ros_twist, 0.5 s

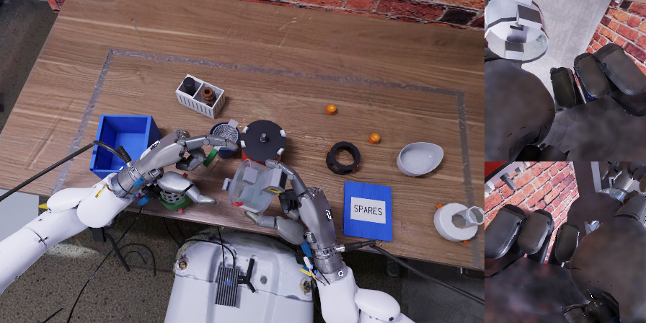R 368 -5 193, 26 96 -9, -92 22 -31, 87, tips -62 -116 233, -65 -218 232, -20 -138 138, 3 -141 131, 16 -149 122. L 378 70 219, -15 -96 -24, 92 -22 32, 93, tips -83 120 213, -86 228 212, -36 150 119, -14 155 117, 2 161 108. Camera 187 0 810, 36 6 -93, 17 -99 0

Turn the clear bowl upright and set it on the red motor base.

right_twist: {linear: {x: 0.000, y: 0.000, z: -0.001}, angular: {x: 0.00, y: 0.00, z: 0.00}}
right_gripper: {position: 0.044}
right_thumb: {thumb_x: 0.000, thumb_y: 0.000, thumb_z: 0.000}
right_index: {index_x: 0.000, index_y: 0.000, index_z: 0.000}
right_middle: {middle_x: 0.000, middle_y: 0.000, middle_z: 0.000}
right_ring: {ring_x: 0.000, ring_y: 0.000, ring_z: 0.000}
right_little: {little_x: 0.000, little_y: 0.000, little_z: 0.000}
left_twist: {linear: {x: -0.012, y: -0.052, z: -0.011}, angular: {x: 0.01, y: 0.00, z: -0.01}}
left_gripper: {position: 0.095}
left_thumb: {thumb_x: 0.000, thumb_y: 0.000, thumb_z: 0.000}
left_index: {index_x: 0.000, index_y: 0.000, index_z: 0.000}
left_middle: {middle_x: 0.000, middle_y: 0.000, middle_z: 0.000}
left_ring: {ring_x: 0.000, ring_y: 0.000, ring_z: 0.000}
left_little: {little_x: 0.000, little_y: 0.000, little_z: 0.000}
